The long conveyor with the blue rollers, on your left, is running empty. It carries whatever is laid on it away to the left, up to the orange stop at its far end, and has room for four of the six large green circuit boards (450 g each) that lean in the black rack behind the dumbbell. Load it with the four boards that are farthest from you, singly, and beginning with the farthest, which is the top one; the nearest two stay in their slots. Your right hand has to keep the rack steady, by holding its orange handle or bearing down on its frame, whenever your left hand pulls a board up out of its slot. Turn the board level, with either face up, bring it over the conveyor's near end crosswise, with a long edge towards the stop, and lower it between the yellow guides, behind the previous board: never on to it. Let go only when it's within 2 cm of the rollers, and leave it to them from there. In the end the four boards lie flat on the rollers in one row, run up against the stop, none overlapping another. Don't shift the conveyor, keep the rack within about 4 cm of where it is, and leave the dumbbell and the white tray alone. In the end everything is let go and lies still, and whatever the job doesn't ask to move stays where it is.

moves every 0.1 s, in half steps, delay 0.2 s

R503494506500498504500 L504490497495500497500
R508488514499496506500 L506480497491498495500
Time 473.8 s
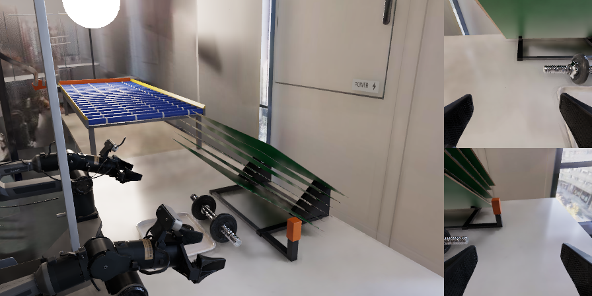C517 R492607416585524547548503412100 L420613548579538548551503414100

R519474528499494511493 L515460494482498492492
R530458541499492513493 L521444491475496488492
R546454557501492514490 L531426490464496482488
R561456568502492513493 L537416486456494480492
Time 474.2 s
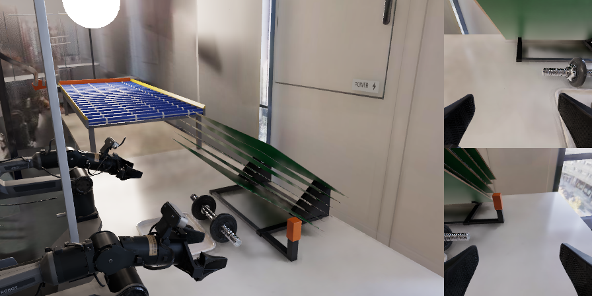C517 R493607419582530548550504413095 L420609548579539547551499414094

R577466579503494511491 L549408486448494478487
R587474587504496509494 L557402483444494478490
R592488590504498505492 L564404483441492479486
R594500591504498502494 L570406481440492481490
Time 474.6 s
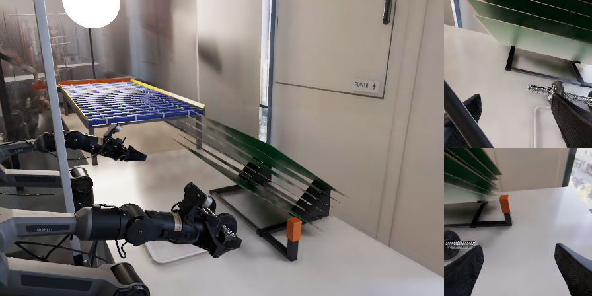C517 R502603429576539552553508416084 L426596546581541541554475419078

R593514588503500499492 L576412482441490483486
R589524588502500496494 L579416484442490484490
R583536585504502493494 L583422486443488487485
R581544581503504490500 L587426486445488488490
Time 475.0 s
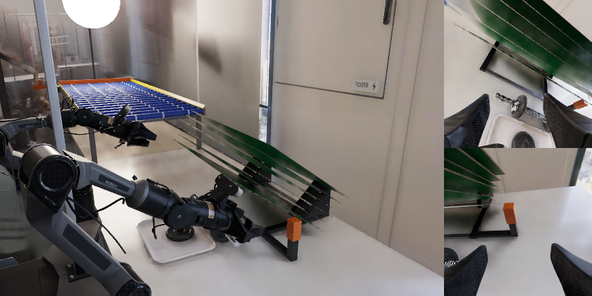C517 R519607445573543552553510416073 L439578543585544530553441439058

R573546570502504488500 L592432482442488489486
R564546562502502488500 L595438481443488491490
R548540549502502488500 L599446477442488493485
R539536542501502489500 L603450475442490493490
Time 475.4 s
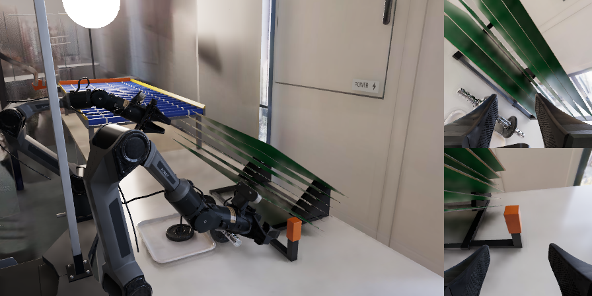C517 R529615456575542551553509415070 L452568541586546523552424461041

R528524532500500491500 L604458468441488495491
R523516524502500492500 L608468466442488498495
R516506513501500494500 L598472463446488498500
R509500509 L590478465450490500500
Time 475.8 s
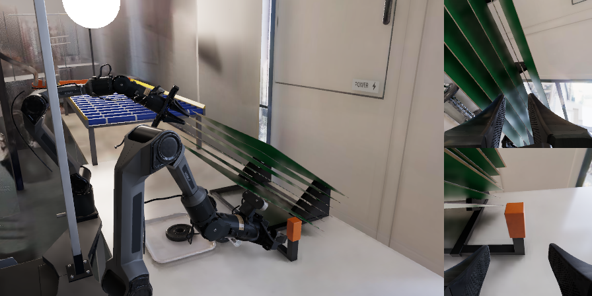C517 R534623462577539551553506415070 L472560537585551513552415495025

R505496507 L575488468459492500500
R505494507 L565492469465494501500
R505494507 L547496473474496502500
R506494506 L535496478479496500500
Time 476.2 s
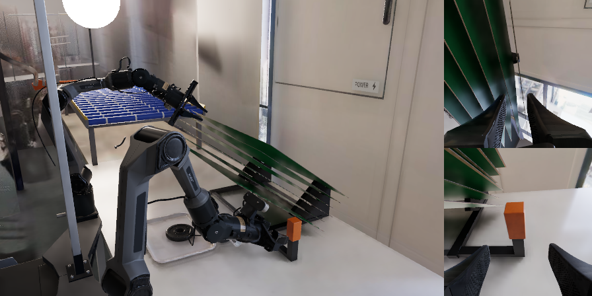C517 R535623462577538551553506415070 L484558534585553508551416516024

R504496505 L520496484488498500500
L511498488494500499500
L505498491
L504498493
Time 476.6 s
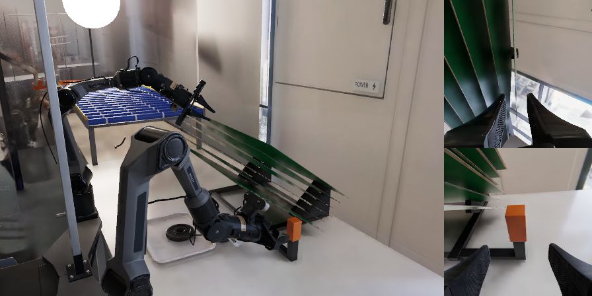C517 R535623463578537551553506415070 L489557531584554505551418526024

L504498493
L504498493
L503498495
L502498496
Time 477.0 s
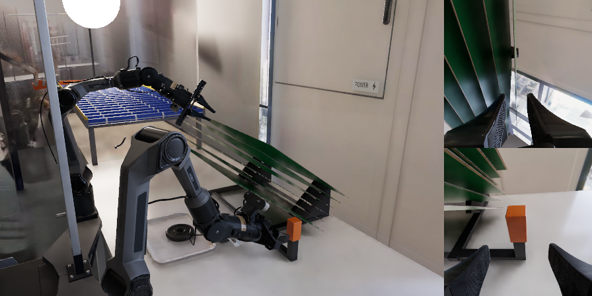C517 R536623463578537551553506415070 L489557531584554504551418526024

hold
hold
hold
hold
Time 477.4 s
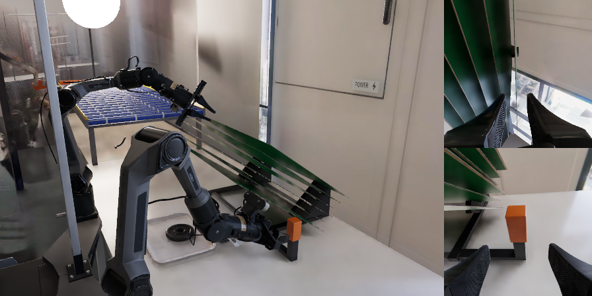C517 R536623463578537551553506415070 L489557530584554504551418526024

hold
hold
hold
hold
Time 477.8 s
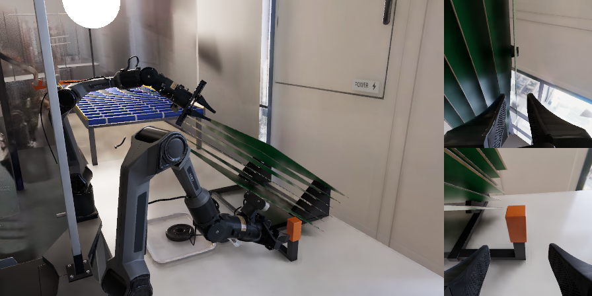C517 R536623463578537551553506415070 L489557530584554504551418526024

hold
hold
hold
hold
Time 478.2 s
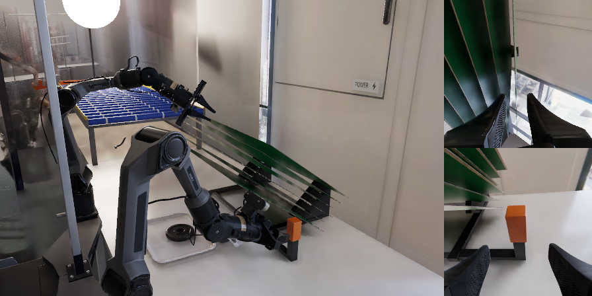C517 R536623463578537551553506415070 L489557530584554504551418526024

hold
hold
hold
hold
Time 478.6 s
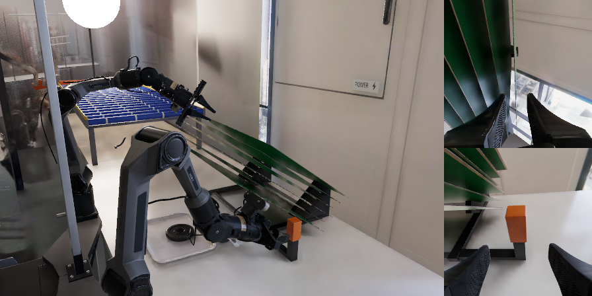C517 R536623463578537551553506415070 L489557530584554504551418526024

hold
hold
hold
hold
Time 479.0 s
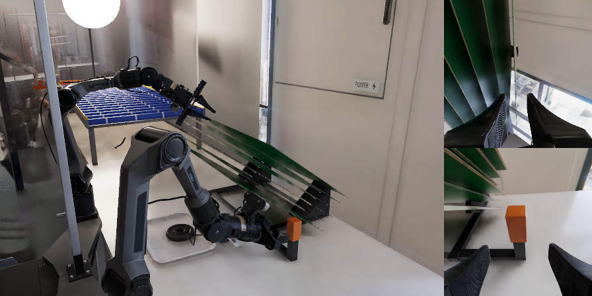C517 R536623463578537551553506415070 L489557530584554504551418526024

hold
hold
hold
hold
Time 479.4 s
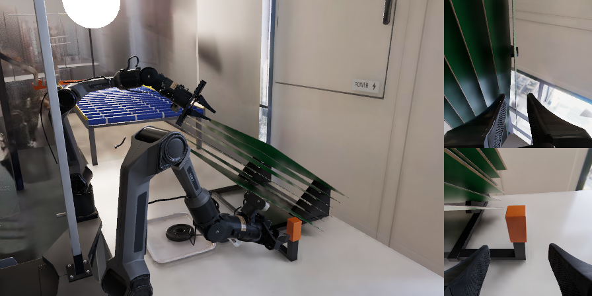C517 R536623463578537551553506415070 L489557530584554504551418526024

hold
hold
hold
hold
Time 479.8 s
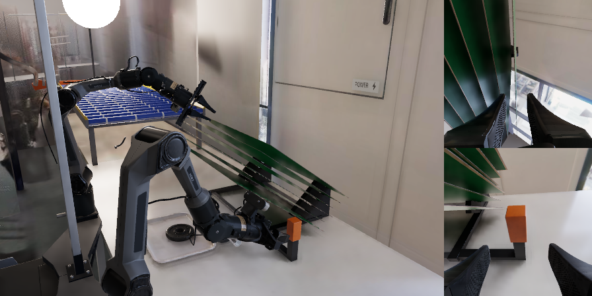C517 R536623463578537551553506415070 L489557530584554504551418526024

hold
hold
hold
hold
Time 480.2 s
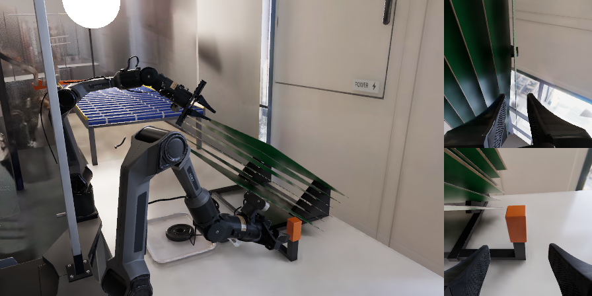C517 R536623463578537551553506415070 L489557530584554504551418526024

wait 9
R509502505 L511508506
R517502511 L521516512
R531506519500500500495 L537530520500498500500
R539508524500502500495 L546538525
R546514525499502502489 L551540532500498500491
R545520527498500504491 L550540534500498500491
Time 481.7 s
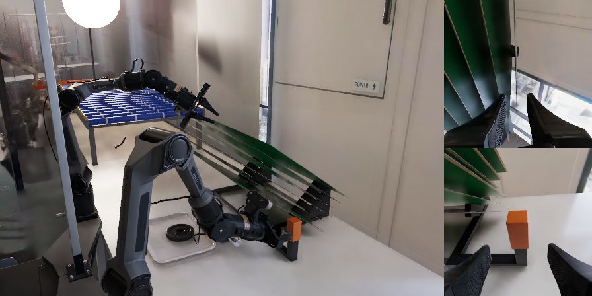C517 R539623466578536551553506415067 L493560531584554503551418526024

R543522521498500504487 L544532531500498500491
R537522520498500504491 L539524528501498498495
R528518515496498503492 L530518524
R520516513 L524514522
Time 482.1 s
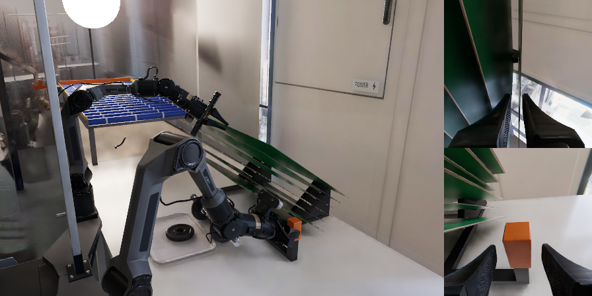C517 R546625470579536550552507415052 L501568535584555503552419527013

R511510506497498501460 L514506517501500498489
R504508500499498502460 L507502513501500498489
R501506498499498502468 L500502509
R500506500499498502469 L500502509
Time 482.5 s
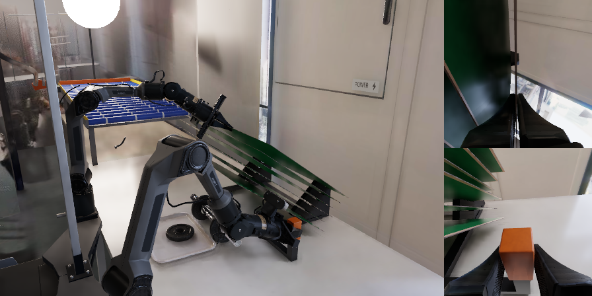C517 R550627472579536550552506415031 L505570537584554503551418527002

R500504500499498502469 L500502509
R500506500499498502469 L500502509
R500504500 L500502509
R500504500 L500502509
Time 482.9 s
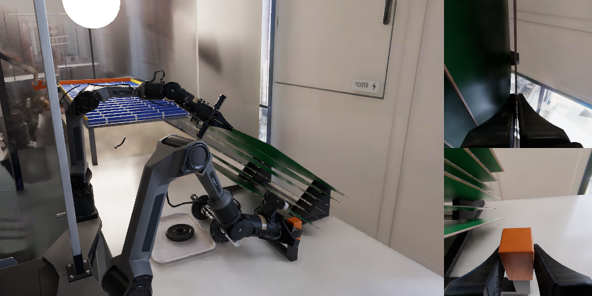C517 R550627472579536550552506415031 L505570537584554503551418527002

R500504500 L500502509
R500504500 L500502509
R500506500 L499502506
R500506500 L499502506
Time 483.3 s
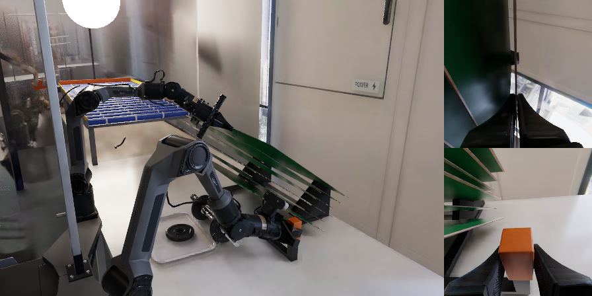C517 R550627472579536550552506415031 L505570537584553503551418527002

R500504500 L499502506
R500504500 L499502506
R500506500 L499502506
R500504500 L499502506
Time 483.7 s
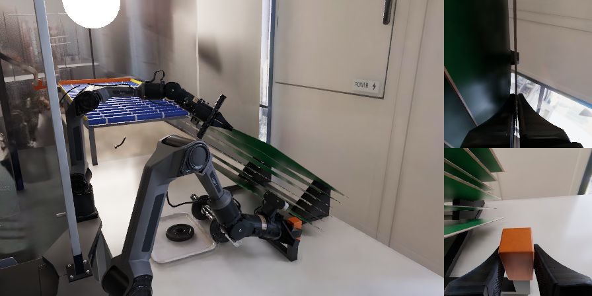C517 R550627472579536550552506415031 L505570537584553503551418527002

R500504500 L500502504
R500504500 L500502504
R500504500 L500502504
R500504500 L500502504
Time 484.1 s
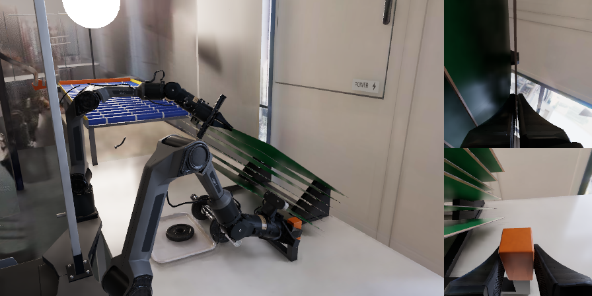C517 R550627472579536550552506415031 L505570537584553503551418527002

R500504500 L500502504
R500506500 L500502504
R500504500
R500504500 L500502504
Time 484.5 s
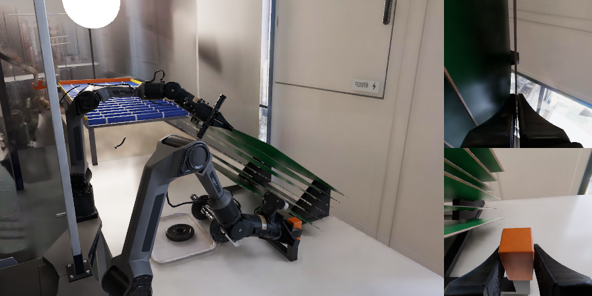C517 R550627472579536550552506415031 L505570537584553503551418527002

R500504500
R500504500
R500504500 L503492506
R500506500 L507482508
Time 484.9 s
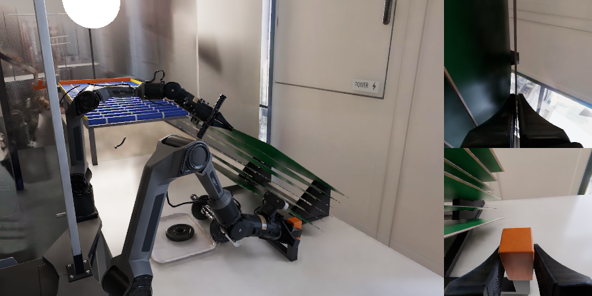C517 R550627472579536550552506415031 L505570537584553503551418527002

R500504500 L495472502
R500504500 L483462493
R500504500 L473456483502500496499
R500506500 L462446474
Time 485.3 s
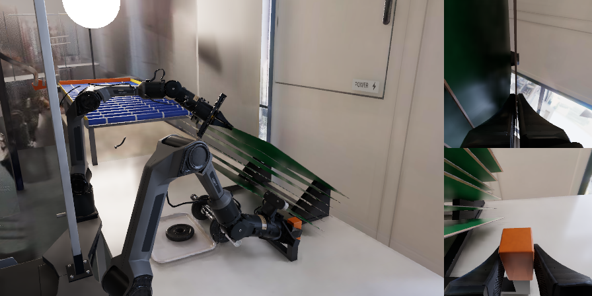C517 R550627472579536550552506415031 L505569538584554503552419527002

R500504500 L446432461
R500504500 L434422445501504494499
R500504500 L421410432499506493499
R500504500 L414402423499506493499
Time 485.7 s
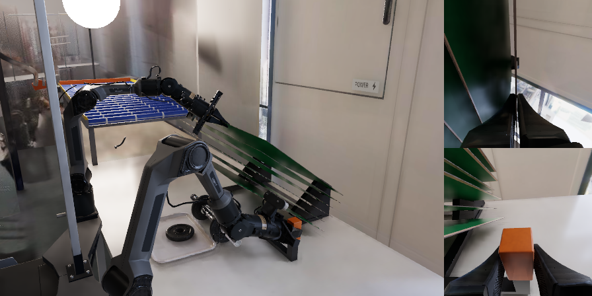C517 R550627472579536550552506415031 L501566539583556507552419528002

R500504500 L422406423501510485499
R500504500 L429412426505512475499
R500504500 L445428442516516463499
R500504500 L462428456523516449499
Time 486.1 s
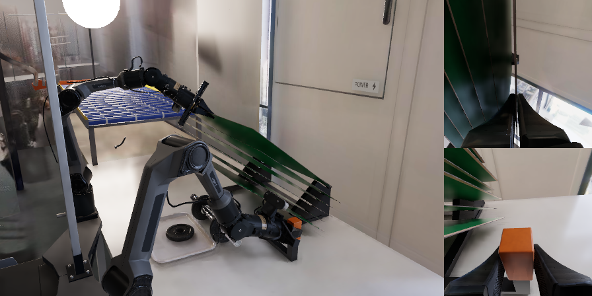C517 R550627472579536550552506415031 L488559533582556507552420531002

R500506500 L472422473528512438499
R500504500 L473414483532510429499
R500504500 L467412489534508430499
R500504500 L463412493536504431499
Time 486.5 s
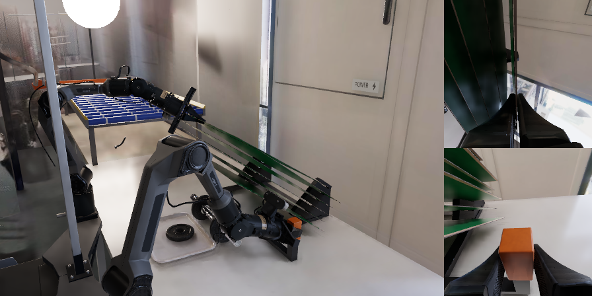C517 R550627472579536550552506415031 L482563532588546509543413523002

R500506500 L462412495534502439499
R500504500 L461410497531500444499
R500504500 L467408493527500451499
R500504500 L474406490524502456499
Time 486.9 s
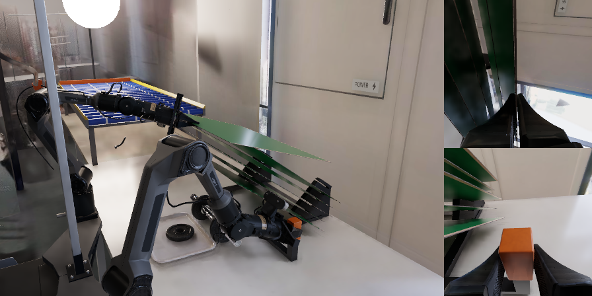C517 R550627472579536550552506415031 L477565535595526514525404513002

R500506500 L484406484520504463499
R500504500 L487406482516504467499
R500504500 L491404479515506469499
R500506500 L491404479515506469499
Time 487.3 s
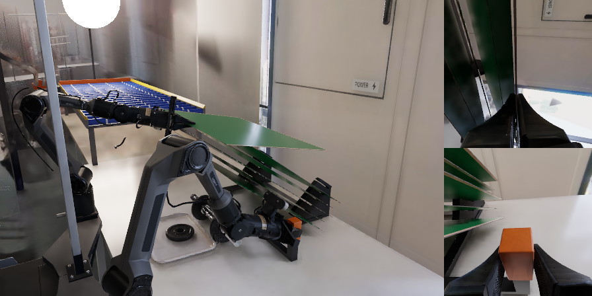C517 R550627472579536550552506415031 L474565536597519517517402508002

R500504500 L492404477515506469499
R500504500 L492404477515506469499
R500504500 L493410480514506471499
R500504500 L497428485510504478499
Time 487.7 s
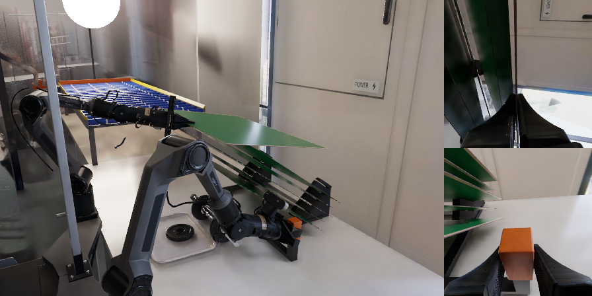C517 R550627472579536550552506415031 L474564536597516517515401507002

R500504500 L499456490503502486499
R500506500 L500488496
R500504500 L501508498
R500504500 L502516501497500505499
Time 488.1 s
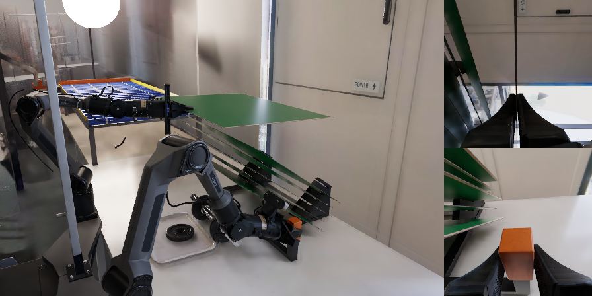C517 R550627472579536550552506415031 L473552534599502516502400500002

R500504500 L502516501497500505499
R500506500 L502514501
R500506500 L502510501
R500504500 L502508501
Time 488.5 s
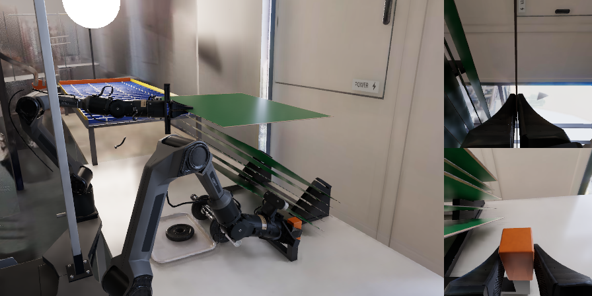C517 R550627472579536550552506415031 L473552534599503516503400501002

R500504500 L502506501
R500506500 L502504501
R500504500
R500504500
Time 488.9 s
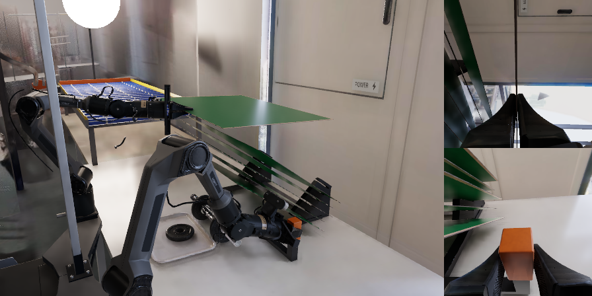C517 R550627472579536550552506415031 L473553534599504516504400501002

R500504500
R500504500
R500504500
R500504500
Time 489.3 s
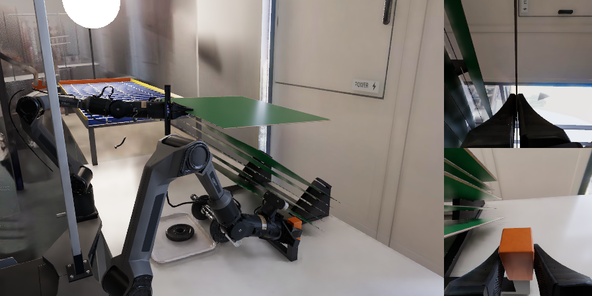C517 R550627472579536550552506415031 L473553534599504516504400502002

R500506500
R500506500
R500504500
R500504500 L502498517500494500499
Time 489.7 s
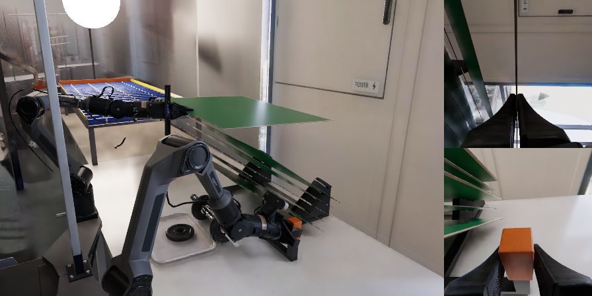C517 R550627472579536550552506415031 L473553534599504516504400501002

R500506500 L503498531500490500499
R500504500 L506496560501482498499
R500504500 L506492585499474497499
R500506500 L502484617500464496499
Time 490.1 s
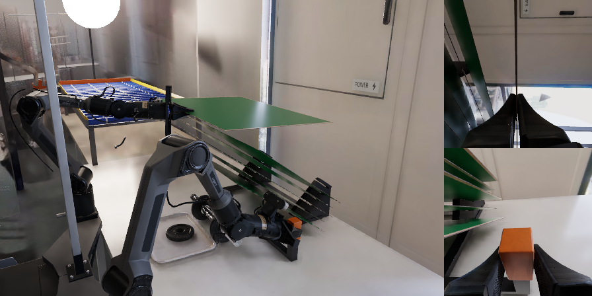C517 R550627472579536550552506415031 L474555537598506519506400502002

R500506500 L498480636502460492499
R500504500 L492478655502454492499
R500504500 L485480665504452493499
R500504500 L475482669505450496499
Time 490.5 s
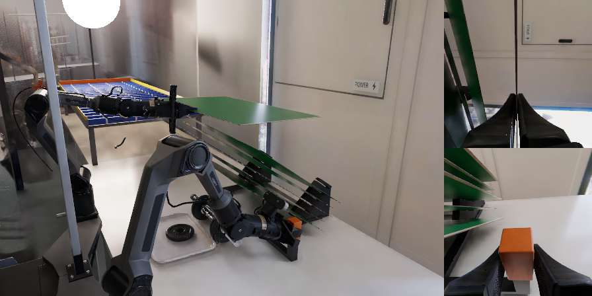C517 R550627472579536550552506415031 L475556555593506536505400503002

R500504500 L467484669503450495499
R500506500 L459488667505452496499
R500504500 L452490666505452496499
R500504500 L444492661505454496499
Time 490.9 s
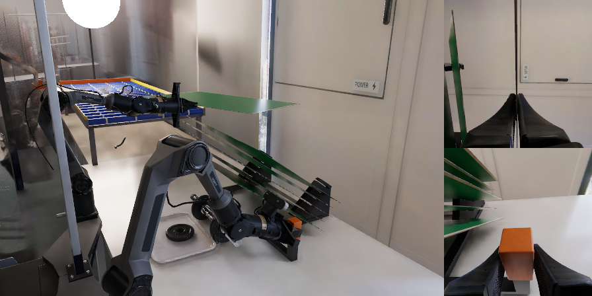C517 R550627472579536550552506415031 L472556582580505560504400504002

R500504500 L437492660505454496499
R500504500 L430494656505456496499
R500504500 L425494653504456497499
R500504500 L419496647505456498499
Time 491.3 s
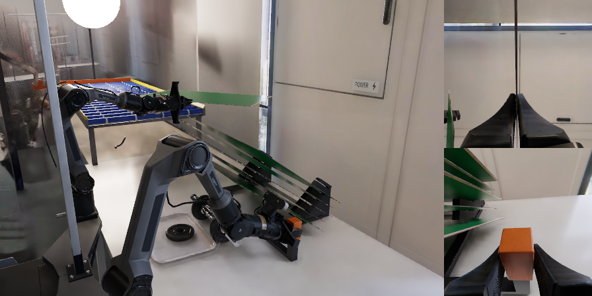C517 R550627472579536550552506415031 L464557609562504579502400503002

R500506500 L412498643505458498499
R500506500 L405502639505458498499
R500504500 L402504636505458498499
R500504500 L396508630504460500499
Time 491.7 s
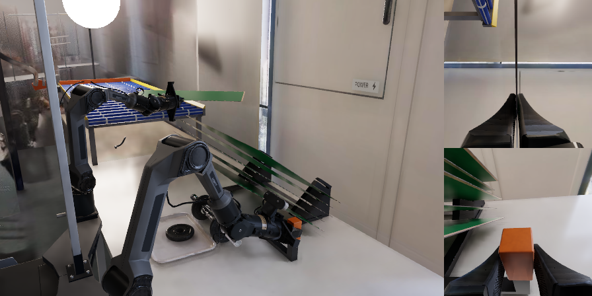C517 R550627472579536550552506415031 L451560635540503592500400503002

R500504500 L394510627504460500499
R500504500 L389512619504462500499
R500506500 L385514615504462500499
R500504500 L390512601504466502499
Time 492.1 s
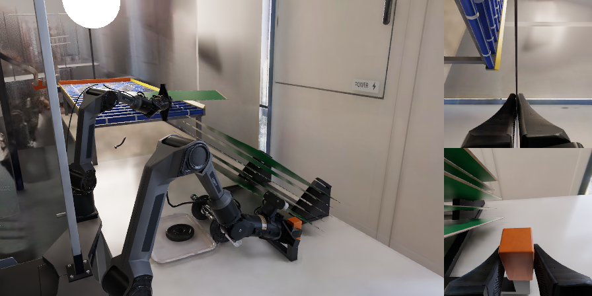C517 R550627472579536550552506415031 L435565657517502599499400502002

R500504500 L396510589504470502499
R500506500 L414506569504478502499
R500506500 L429502554504482502499
R500504500 L452496537504490502499
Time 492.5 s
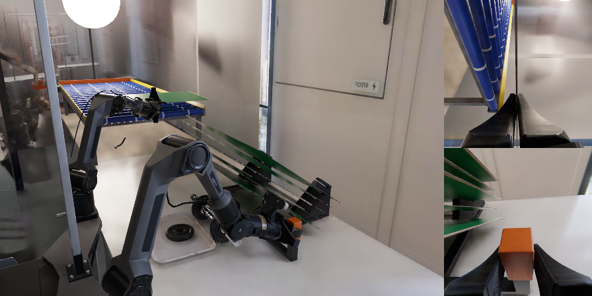C517 R550627472579536550552506415031 L416571675495501600499400501002

R500504500 L470490525503494504499
R500504500 L489484512
R500504500 L500480504503504504499
R500506500 L506478501503506504499
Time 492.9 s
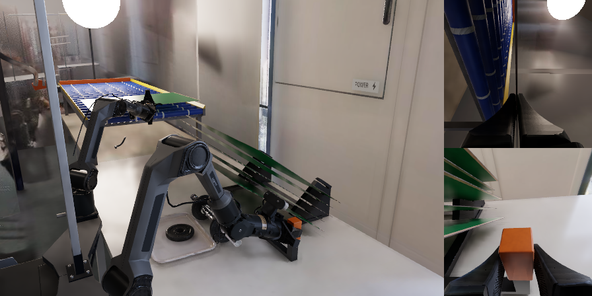C517 R550627472579536550552506415031 L407574681485501599498400500002

R500504500 L506476501503506504499
R500504500 L506476501503506504499
R500504500 L506478501503506504499
R500504500 L504482500503506504499
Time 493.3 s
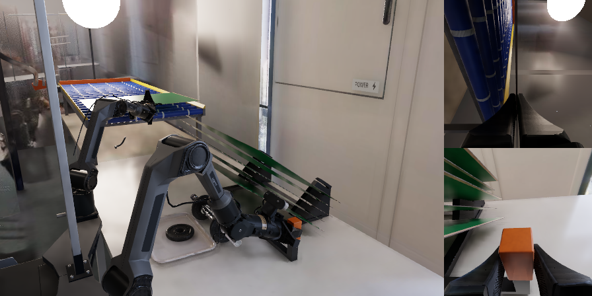C517 R550627472579536550552506415031 L407574682485500599499400500002

R500504500 L505486498503506504499
R500504500 L505486498
R500504500 L504490497
R500506500 L501494498
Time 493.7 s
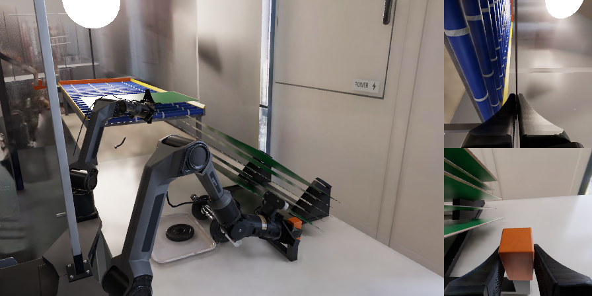C517 R550627472579536550552506415031 L407573682487500599500400500002

R500504500
R500504500
R500504500
R500504500
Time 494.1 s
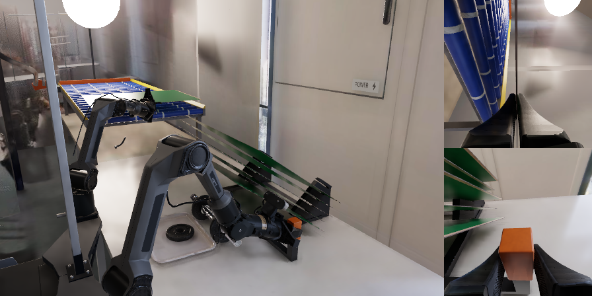C517 R550627472579536550552506415031 L408572682488499599500400499002

R500504500
R500504500
R500504500
R500506500
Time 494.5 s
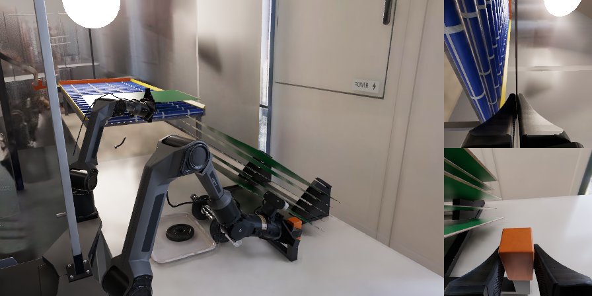C517 R550627472579536550552506415031 L408572682488499599500400499002

R500504500
R500504500
R500504500
R500504500
